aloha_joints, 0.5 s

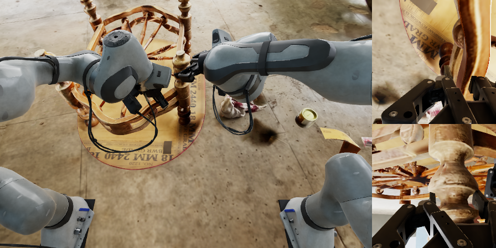R joints 97 -7 -44 -130 59 175 -68, 442 20 372, 37 71 -60, -89 46 0, 52. L joints -26 -13 -19 -137 -10 139 18, 365 91 269, 14 -21 -97, 82 58 0, 23. Camera -108 -8 906, 51 1 -86, 1 -100 -1
[-0.462, -0.221, -0.330, -2.395, -0.183, 2.426, 0.306, 0.26, 1.696, -0.128, -0.771, -2.272, 1.029, 3.055, -1.186, 0.60]

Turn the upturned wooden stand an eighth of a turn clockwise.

[-0.460, -0.308, -0.289, -2.451, -0.204, 2.426, 0.379, 0.00, 1.660, -0.120, -0.671, -2.263, 0.936, 3.145, -1.016, 0.13]
